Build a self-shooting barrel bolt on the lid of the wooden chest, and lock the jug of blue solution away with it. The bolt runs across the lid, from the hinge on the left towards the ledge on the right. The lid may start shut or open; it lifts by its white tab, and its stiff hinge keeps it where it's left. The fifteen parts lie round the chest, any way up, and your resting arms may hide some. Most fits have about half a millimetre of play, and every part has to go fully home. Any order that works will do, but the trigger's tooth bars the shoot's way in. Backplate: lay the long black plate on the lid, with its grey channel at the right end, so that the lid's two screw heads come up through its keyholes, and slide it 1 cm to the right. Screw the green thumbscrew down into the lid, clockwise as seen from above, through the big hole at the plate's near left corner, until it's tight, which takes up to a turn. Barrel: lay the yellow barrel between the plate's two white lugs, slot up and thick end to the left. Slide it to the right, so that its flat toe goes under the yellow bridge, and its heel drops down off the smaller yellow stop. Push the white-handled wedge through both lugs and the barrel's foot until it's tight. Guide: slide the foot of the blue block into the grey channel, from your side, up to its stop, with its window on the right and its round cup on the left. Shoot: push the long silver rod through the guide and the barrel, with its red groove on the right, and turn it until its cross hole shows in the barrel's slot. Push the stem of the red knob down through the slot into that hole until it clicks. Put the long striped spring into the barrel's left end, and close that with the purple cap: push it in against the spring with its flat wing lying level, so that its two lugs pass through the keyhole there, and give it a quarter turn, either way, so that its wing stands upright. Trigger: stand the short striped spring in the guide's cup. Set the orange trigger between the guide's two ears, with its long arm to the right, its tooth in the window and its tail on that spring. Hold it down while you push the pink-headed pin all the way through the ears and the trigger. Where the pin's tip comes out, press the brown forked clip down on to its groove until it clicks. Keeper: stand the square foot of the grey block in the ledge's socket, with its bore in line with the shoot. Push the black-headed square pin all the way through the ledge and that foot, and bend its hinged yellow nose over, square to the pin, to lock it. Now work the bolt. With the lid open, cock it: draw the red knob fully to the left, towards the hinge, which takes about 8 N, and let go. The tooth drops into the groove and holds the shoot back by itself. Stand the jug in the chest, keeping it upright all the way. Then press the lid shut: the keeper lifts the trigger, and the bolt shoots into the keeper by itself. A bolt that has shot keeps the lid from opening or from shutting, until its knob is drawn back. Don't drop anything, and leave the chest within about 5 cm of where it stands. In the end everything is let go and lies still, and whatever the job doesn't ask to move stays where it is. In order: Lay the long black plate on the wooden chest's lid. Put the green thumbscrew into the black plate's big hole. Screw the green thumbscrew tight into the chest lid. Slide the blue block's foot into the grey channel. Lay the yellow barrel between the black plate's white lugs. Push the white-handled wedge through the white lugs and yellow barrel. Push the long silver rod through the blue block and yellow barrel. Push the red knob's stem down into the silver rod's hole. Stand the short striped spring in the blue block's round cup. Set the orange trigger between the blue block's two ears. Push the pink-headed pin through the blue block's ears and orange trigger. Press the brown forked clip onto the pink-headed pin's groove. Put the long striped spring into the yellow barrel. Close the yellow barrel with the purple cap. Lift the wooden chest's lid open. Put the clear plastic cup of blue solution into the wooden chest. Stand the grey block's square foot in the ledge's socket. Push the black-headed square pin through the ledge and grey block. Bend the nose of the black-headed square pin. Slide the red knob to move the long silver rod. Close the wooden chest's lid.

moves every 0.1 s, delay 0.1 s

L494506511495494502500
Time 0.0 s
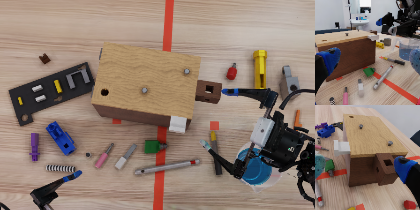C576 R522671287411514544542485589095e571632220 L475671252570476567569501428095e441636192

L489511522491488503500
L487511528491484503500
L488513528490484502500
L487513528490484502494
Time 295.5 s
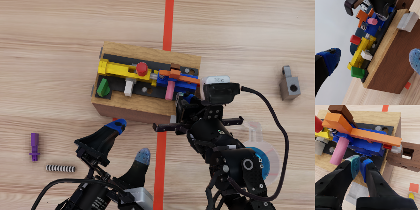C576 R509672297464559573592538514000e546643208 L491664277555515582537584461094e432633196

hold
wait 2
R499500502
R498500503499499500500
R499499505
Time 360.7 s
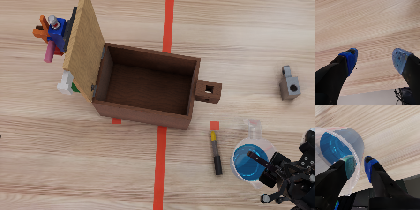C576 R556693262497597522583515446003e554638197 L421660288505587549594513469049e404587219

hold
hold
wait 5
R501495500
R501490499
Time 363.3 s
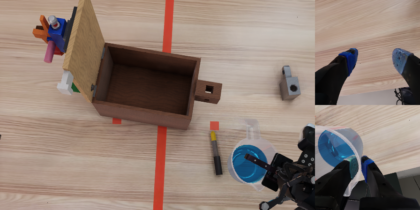C576 R552684261494598519591513461003e559637199 L421660288505587549594513469049e404587219

R485477513502481499497
R486475515502481499497e526491525
R487472519503481499497e535483532
R493470520502481498497
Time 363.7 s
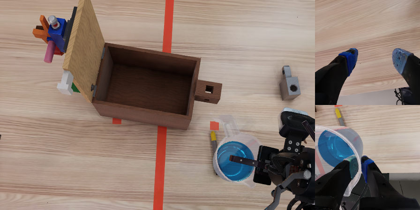C576 R545675266488598518598515486003e567633207 L421660288505587549594513469049e404587219

R495471522502484497497
R495473523502488498497
R493477525502490498497
R491480527502491498497
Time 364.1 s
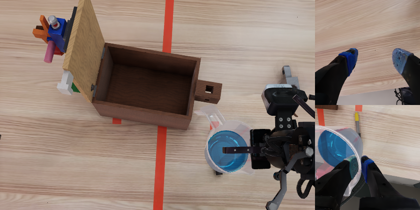C576 R541666273485598515599514506003e576626221 L421660288505587549594513469049e404587219

R483484528502491500497
R477486530503492500497
R482491521503495501497
R478492520502494501497
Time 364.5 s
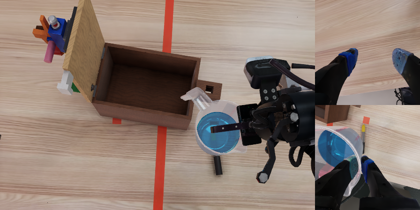C576 R535662281485598514598513516003e576621234 L421660288505587549594513469049e404587219

R472495521501493500497e485494532
R474494519502493501497
R472493520503494501497
R469496522502493500497
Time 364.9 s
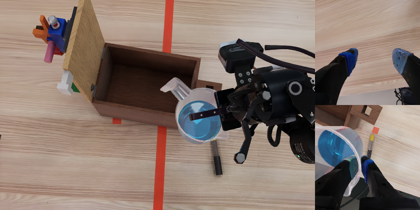C576 R527661287484598513596513523003e572620244 L421660288505587549594513469049e404587219

R471496517501493500497e483490526
R471496518501494501497e483487526
R472495524502495500497
R475494522503496501497
